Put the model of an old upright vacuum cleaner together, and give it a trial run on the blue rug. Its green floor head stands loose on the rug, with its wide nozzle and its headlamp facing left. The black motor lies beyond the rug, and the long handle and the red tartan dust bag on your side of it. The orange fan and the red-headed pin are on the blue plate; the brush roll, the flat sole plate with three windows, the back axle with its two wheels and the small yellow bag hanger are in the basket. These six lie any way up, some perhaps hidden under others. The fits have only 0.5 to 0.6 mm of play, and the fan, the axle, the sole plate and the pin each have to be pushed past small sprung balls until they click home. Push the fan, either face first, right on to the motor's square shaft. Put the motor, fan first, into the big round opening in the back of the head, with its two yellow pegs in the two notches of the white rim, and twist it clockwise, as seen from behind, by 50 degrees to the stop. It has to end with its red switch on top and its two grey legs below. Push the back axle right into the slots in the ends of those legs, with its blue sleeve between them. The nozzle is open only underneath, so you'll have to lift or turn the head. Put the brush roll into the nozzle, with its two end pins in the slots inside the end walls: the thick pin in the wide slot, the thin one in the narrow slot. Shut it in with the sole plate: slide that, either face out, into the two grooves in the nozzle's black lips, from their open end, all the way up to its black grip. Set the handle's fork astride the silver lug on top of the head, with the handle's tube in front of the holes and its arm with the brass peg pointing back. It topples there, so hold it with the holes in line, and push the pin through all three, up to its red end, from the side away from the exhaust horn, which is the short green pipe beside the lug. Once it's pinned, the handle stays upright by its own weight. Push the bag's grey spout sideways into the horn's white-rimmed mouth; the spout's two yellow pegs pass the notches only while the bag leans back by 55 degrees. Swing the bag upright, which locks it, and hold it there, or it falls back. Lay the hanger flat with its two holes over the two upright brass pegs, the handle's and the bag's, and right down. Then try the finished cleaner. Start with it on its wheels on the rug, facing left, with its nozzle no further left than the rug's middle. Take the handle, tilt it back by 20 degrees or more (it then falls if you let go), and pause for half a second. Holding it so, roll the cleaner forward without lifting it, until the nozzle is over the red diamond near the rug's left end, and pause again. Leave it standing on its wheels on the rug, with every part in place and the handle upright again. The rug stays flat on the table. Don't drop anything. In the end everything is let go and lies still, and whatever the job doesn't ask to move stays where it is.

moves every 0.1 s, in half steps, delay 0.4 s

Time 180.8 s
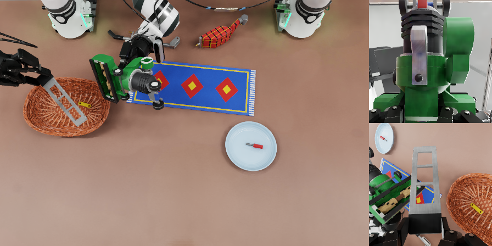C570 R399666345550585515419552475050e369591451 L445688358476463410493408539041e555640442

R520448552520522514490
R520446552520524514490 L498502499498500499490
R521444556521526515490 L498502499
R526436563524528515490 L498502499
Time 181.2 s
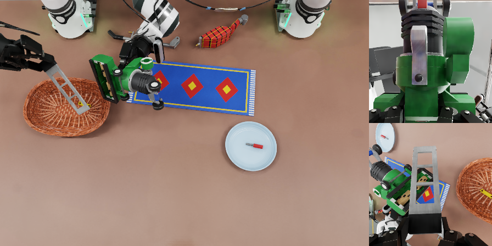C570 R404657351549585519416552486050e372590455 L445688358476464410493408539041e555640442

R518450551520524514490 L498500499
R520448552520524514490e507500529 L498500499
R523444555521526515490 L498498499
R528436561526528516490 L497500497
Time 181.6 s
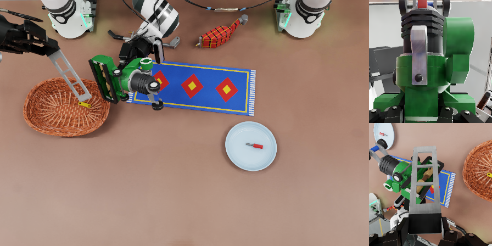C570 R409649358548585523413549498050e374590459 L445688357476463410493408540041e555640441

R516448550520524514490
R514444550519524515490 L498500499498500499490
R515442554520526516490 L498502499
R523434560523528516490 L500502497
